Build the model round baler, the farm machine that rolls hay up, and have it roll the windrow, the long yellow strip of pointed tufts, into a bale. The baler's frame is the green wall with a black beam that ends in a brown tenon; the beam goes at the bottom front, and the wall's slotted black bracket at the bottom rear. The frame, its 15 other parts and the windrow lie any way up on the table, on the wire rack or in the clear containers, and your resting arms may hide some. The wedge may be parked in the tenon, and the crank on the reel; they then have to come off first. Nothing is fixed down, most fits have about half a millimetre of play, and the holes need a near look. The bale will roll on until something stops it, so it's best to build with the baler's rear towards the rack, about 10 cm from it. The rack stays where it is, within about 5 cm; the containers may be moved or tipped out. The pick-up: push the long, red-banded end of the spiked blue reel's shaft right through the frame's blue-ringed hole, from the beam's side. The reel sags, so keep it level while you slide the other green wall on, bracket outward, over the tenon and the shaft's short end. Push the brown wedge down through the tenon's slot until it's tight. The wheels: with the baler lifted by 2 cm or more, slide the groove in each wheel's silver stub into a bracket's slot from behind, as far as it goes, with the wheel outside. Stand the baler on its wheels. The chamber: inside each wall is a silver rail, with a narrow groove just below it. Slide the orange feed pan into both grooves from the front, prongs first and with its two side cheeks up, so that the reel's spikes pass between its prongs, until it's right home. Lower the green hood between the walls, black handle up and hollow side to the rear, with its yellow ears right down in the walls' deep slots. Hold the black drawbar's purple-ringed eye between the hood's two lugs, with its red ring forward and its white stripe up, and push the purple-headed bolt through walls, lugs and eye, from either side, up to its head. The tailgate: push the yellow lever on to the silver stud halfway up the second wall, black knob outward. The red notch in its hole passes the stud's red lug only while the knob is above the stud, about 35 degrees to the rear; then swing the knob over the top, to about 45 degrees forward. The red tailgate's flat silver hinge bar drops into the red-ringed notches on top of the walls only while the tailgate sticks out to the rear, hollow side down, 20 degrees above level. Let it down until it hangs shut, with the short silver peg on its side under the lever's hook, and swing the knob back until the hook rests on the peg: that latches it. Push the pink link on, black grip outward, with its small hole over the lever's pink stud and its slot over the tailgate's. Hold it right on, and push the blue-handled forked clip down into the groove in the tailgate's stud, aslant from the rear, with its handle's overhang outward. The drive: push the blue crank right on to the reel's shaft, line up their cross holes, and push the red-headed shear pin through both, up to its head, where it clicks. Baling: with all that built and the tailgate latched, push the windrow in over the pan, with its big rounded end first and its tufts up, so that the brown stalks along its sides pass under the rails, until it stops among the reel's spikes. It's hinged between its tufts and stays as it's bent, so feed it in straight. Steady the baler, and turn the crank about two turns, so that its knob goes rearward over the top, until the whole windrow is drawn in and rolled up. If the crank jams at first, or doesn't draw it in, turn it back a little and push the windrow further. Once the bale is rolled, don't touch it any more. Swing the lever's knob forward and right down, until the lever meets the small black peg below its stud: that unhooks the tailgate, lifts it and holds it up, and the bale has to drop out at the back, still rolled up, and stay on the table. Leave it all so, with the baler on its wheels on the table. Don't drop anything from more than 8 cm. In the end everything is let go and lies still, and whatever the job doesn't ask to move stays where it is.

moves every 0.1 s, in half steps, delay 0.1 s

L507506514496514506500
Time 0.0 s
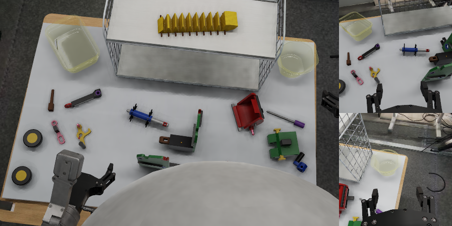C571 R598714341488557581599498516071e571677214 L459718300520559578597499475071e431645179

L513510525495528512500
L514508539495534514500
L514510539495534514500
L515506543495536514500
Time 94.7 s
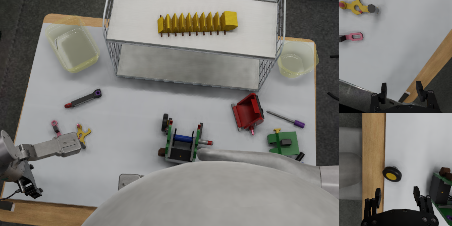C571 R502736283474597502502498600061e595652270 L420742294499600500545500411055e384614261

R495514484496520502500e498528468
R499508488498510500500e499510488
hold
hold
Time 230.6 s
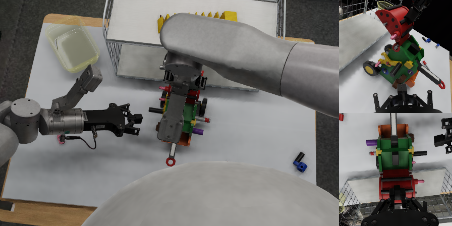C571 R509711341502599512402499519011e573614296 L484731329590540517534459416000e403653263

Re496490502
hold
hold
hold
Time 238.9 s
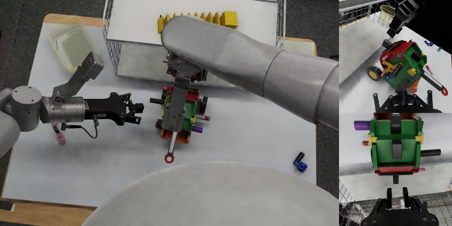C571 R511721350503598517402500520020e568623295 L485728335590541516534458416000e404653266

R491480450488502503506
R494482460490502503500
R494486466492502502500
R497490480
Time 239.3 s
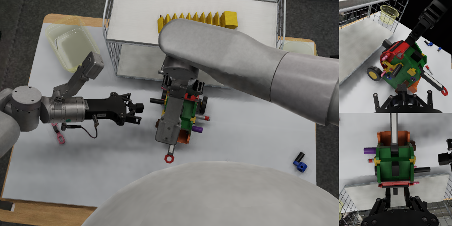C571 R508717340501600509402500521025e571621295 L485728335590541516534458416000e404653266

R499500484494500500500e496484504
R499506482492500500500e492484504
R499506490494500500500
R497506488
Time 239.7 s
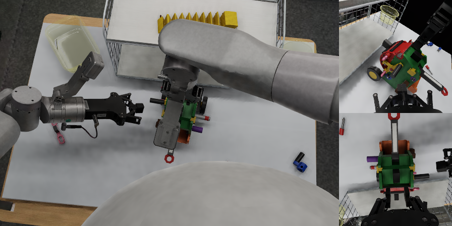C571 R508717336501600504402500521025e571619296 L485728335590541516534458416000e404653266

R497508486494502500500
R497510482492502500500
R497508486494500500500e492492502
R497504490e494488502
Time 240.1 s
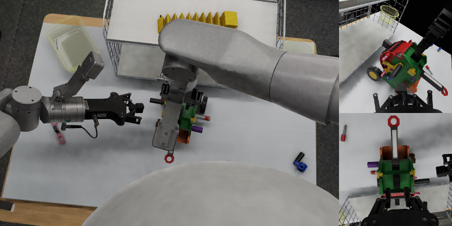C571 R507719334500600500403500523025e570620296 L485728335590541516534458416000e404653266

hold
hold
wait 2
R500512498
R500522500
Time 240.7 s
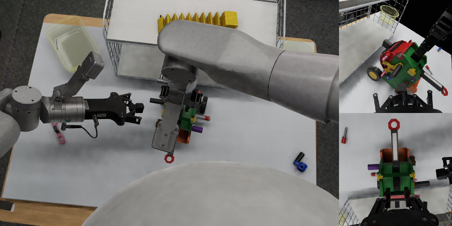C571 R507719333500600500402500522025e570619296 L485728335590541516534458416000e404653266

R502526500
R502522498
R500518498
R500516500
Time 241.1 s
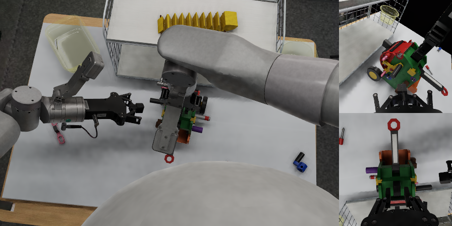C571 R507723333500600500403500522025e569621296 L485728335590541516534458416000e404653266

R500516500
R502518500
R502514500
R502508500500500500474
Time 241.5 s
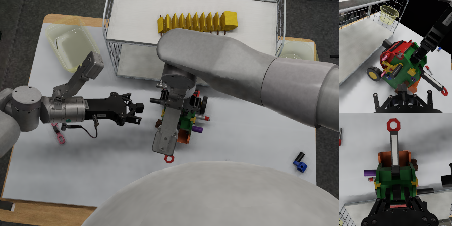C571 R507726333500600500403500522025e568622296 L485728335590541516534458416000e404653266

R500504500500500500474
R502502500500500500485
R502502500500500500487
R502502500500500500487
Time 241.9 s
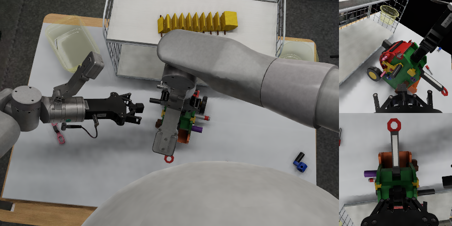C571 R507726333500600500402500522013e567623296 L485728335590541516534458416000e405653266

R500502500500500500487
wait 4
L508506502
L518514501
L522518505
L520518507
L511510511
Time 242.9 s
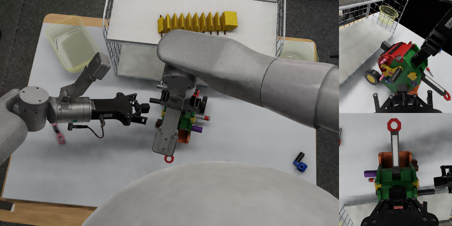C571 R507726333500600500402500522013e567623296 L489730335590540516534458416000e407654267

L503504512
L499502510
L500502508
L494502496
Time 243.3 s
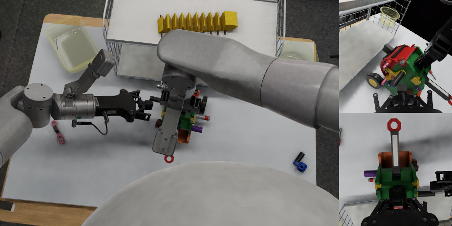C571 R507726333500600500402500522013e567623296 L490730338590540516534459415000e409655268

L487502487
L481500487
L482498493
L484496497
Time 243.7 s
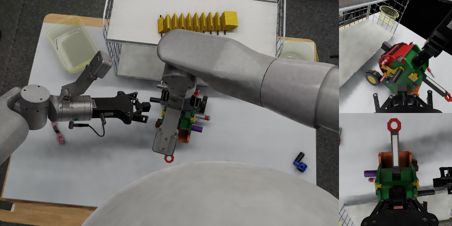C571 R507726333500600500402500522013e567623296 L488729336590540516534459415000e407654267

L486498497
L486498497
L486498497
L486498495
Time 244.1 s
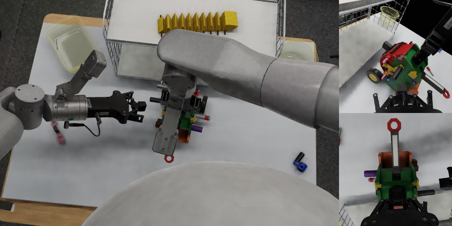C571 R507726333500600500402500522013e567623296 L486728336590540517534459415000e405653266

L492500496
L496502498
L498504498
L498504498
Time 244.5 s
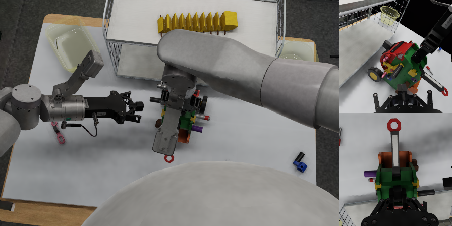C571 R507726333500600500402500522013e567623296 L485728336590540516534459416000e404652266

L498502498
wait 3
L470506496502500506500
L441512489505500512500
L449510491505500510500
L451508491504500508514
L441508487506500508507
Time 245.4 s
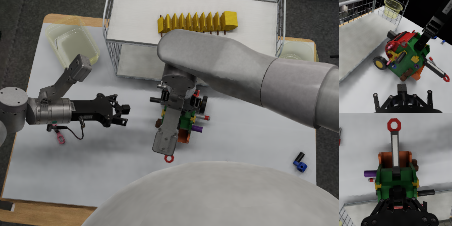C571 R507726333500600500402500522013e567623296 L476729334588545518536463415001e401650264

L427510486505500510505
L429510484505500512508
L427508486507500512510
L429508486507500510507
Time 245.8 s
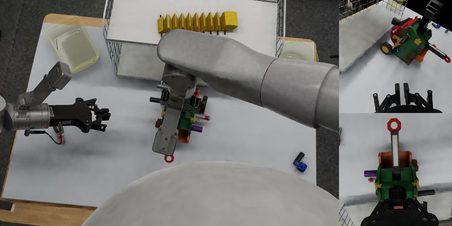C571 R507726333500600500402500522013e567623296 L462731331584550520539469413011e396646261

L431508486505500510512
L427510486505500512511
L429508486505500510508e487490479
L429510486505498510500e489492479
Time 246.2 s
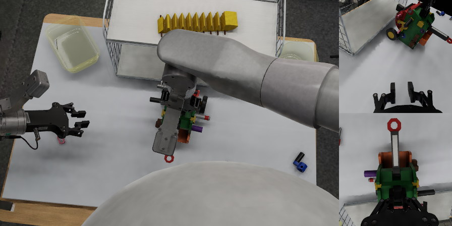C571 R507726333500600500402500522013e567623296 L448732329581555522540476412024e392642258

L427512486507498512500
L427512486507500512500
L431512488507498514500
L439514489505498514500
